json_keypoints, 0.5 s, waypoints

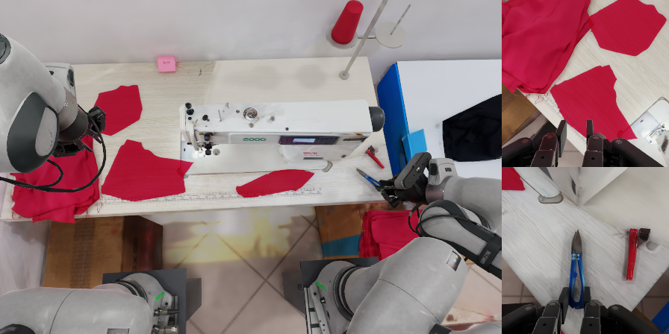R 286 -451 33, 33 34 -88, 71 -70 -1, 22. L 369 338 258, 7 8 -99, 71 -70 0, 26. Camera 79 2 926, 31 -5 -95, -6 -100 4
{"right": {"points": [246.2, -492.1, 138.0, 271.3, -436.3, 32.7, 300.8, -465.6, 32.4]}, "left": {"points": [360.8, 328.5, 377.6, 385.5, 321.6, 258.1, 352.6, 353.8, 258.4]}}

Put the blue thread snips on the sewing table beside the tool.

{"right": {"points": [249.8, -493.9, 125.5, 282.4, -446.7, 19.6, 296.7, -460.9, 19.6]}, "left": {"points": [361.0, 328.6, 377.5, 385.7, 321.5, 258.1, 352.6, 354.0, 258.3]}}
